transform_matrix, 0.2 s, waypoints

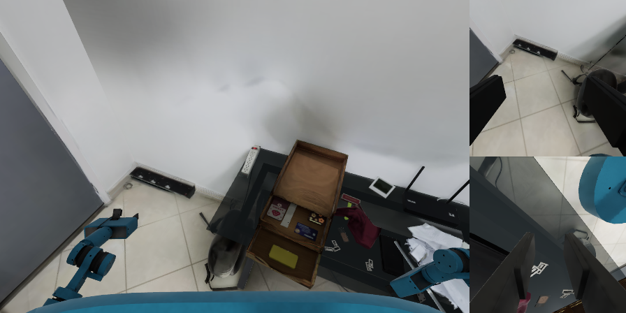R 297 -559 58, 7 16 -98, -37 92 13, 27. L 534 433 132, 76 4 -65, 3 -100 -2, 72. Base. Camera 61 -1 935, 71 0 -70, -1 -100 0
right matrix: -0.927 -0.369 0.067 0.297 -0.355 0.921 0.162 -0.559 -0.122 0.126 -0.984 0.058; gripper: 0.027
left matrix: 0.655 0.031 0.755 0.534 0.005 -0.999 0.036 0.433 0.756 -0.020 -0.654 0.132; gripper: 0.072
base: 0.000 0.000 0.000

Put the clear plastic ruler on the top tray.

right matrix: -0.959 -0.261 0.112 0.256 -0.251 0.963 0.094 -0.650 -0.133 0.062 -0.989 0.052; gripper: 0.026
left matrix: 0.654 0.030 0.756 0.534 0.006 -0.999 0.035 0.433 0.757 -0.019 -0.653 0.132
base: 0.000 0.000 -0.001
